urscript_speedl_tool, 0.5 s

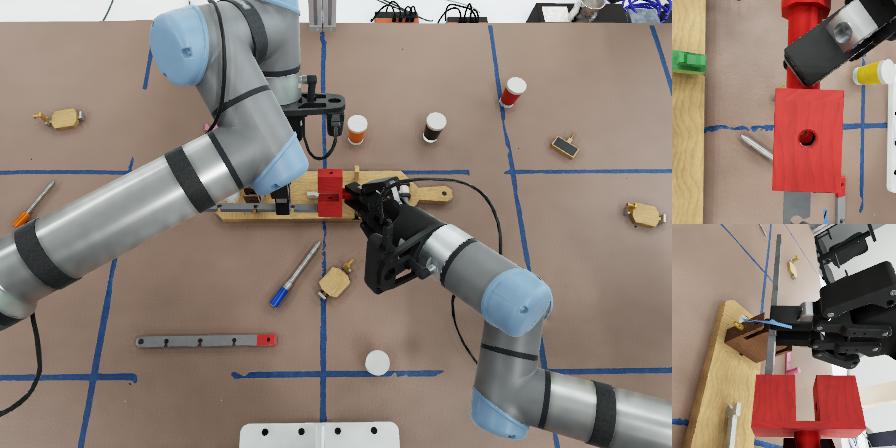R 39 642 292, -61 43 67, 0 -84 54, 18. L -76 660 285, 0 83 -55, 2 -55 -83, 18. Camera 813, 1 94 35, 100 -2 0

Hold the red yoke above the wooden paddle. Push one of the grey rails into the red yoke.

speedl(in_tool([0.001, 0.000, 0.000, 0.00, 0.00, 0.00]), a=5) # right
rq_move(255) # right
speedl(in_tool([0.006, -0.002, 0.002, 0.00, 0.03, 0.04]), a=5) # left
rq_move(255) # left
